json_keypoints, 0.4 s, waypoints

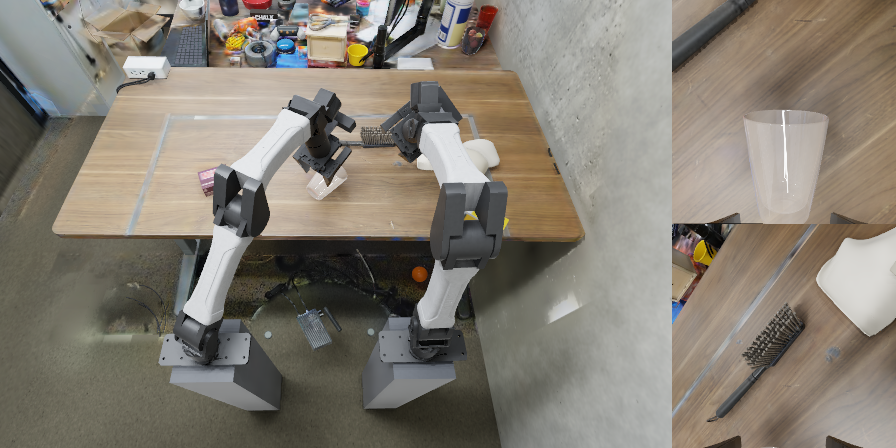R 483 -205 171, 69 1 -72, -56 -63 -54, 69. L 437 -5 89, 24 -19 -95, -63 -77 0, 74. Camera -185 -34 861, 52 -2 -85, -2 -100 1
{"right": {"points": [399.7, -205.4, 257.2, 507.6, -176.7, 194.7, 458.2, -232.6, 146.7]}, "left": {"points": [408.5, 18.4, 203.5, 407.1, -40.7, 89.1, 466.5, 31.6, 89.2]}}

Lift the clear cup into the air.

{"right": {"points": [399.7, -205.4, 257.2, 507.4, -176.9, 194.5, 458.4, -232.4, 146.9]}, "left": {"points": [414.7, 14.0, 171.6, 414.0, -46.2, 57.7, 474.7, 25.4, 58.1]}}
